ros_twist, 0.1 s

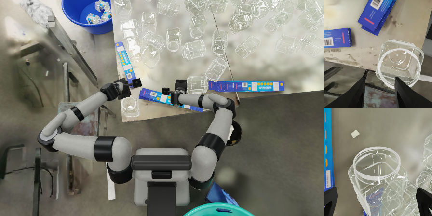R 482 -126 125, 56 -21 -80, 82 2 57, 88. L 405 190 260, 22 -21 -95, -95 -28 -15, 33. Camera -33 -3 1320, 31 0 -95, 0 -100 0

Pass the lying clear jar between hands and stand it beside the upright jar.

right_twist: {linear: {x: 0.004, y: 0.002, z: -0.010}, angular: {x: -0.09, y: -0.01, z: 0.05}}
right_gripper: {position: 0.090}
left_twist: {linear: {x: -0.002, y: -0.003, z: -0.005}, angular: {x: 0.06, y: -0.05, z: -0.05}}
left_gripper: {position: 0.034}
